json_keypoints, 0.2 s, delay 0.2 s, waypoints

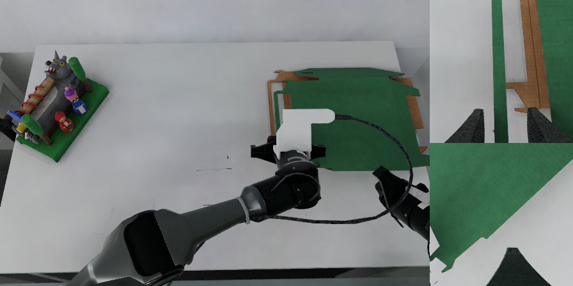R 226 -298 176, 64 11 -76, -53 -66 -53, 0. L 352 -135 103, 68 0 -74, 0 -100 0, 31. Camera 4 -3 850, 42 1 -91, 0 -100 -1
{"right": {"points": [150.1, -311.1, 268.0, 231.6, -291.5, 181.6, 221.1, -304.8, 171.0]}, "left": {"points": [270.9, -135.3, 191.3, 352.1, -161.2, 103.0, 351.9, -109.7, 102.8]}}

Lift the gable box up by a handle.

{"right": {"points": [150.8, -312.1, 269.9, 231.1, -291.8, 182.4, 220.5, -305.1, 171.9]}, "left": {"points": [282.1, -136.3, 178.5, 364.3, -160.8, 90.9, 363.7, -110.0, 90.9]}}
